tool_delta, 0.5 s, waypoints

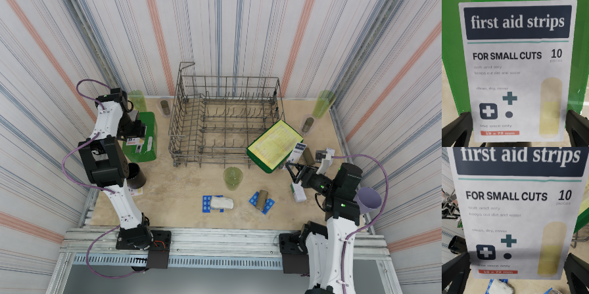R 254 725 380, -60 30 74, 69 66 29, 74. L -368 815 559, -1 100 8, 100 0 9, 74. Camera 952, 0 84 54, 100 0 0

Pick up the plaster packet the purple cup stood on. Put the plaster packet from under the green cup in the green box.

R511423524547520471495 L503499500500499498496
